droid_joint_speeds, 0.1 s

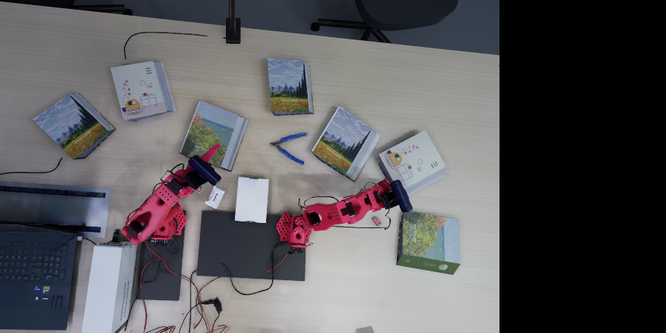R joints 67 18 23 -5 109, 122 -487 49, 29 -75 -59, -82 -52 25, 0. L joints 39 -58 55 51 9, 150 69 114, 52 -40 -75, -65 39 -66, 69. Camera -3 -5 945, 17 -4 -98, 6 -100 5

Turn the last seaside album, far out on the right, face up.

[0.00, 0.58, -0.46, -0.13, -1.44, 1.00, 0.00, 0.00, 0.00, 0.00, 0.00, 0.40]
